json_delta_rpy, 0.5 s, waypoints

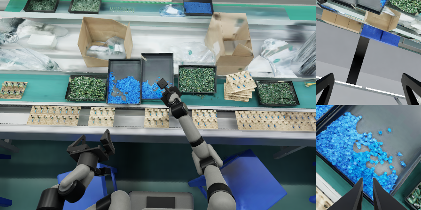R 639 5 76, 65 34 -68, 63 -74 24, 13. L 277 255 380, 93 3 -37, -15 94 -30, 89. Camera 42 46 1064, 47 0 -88, 3 -100 2

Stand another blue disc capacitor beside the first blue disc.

{"right": {"position": {"x": 18.1, "y": 35.7, "z": -8.4}, "rotation": {"roll": 14.2, "pitch": 3.0, "yaw": -23.6}}}
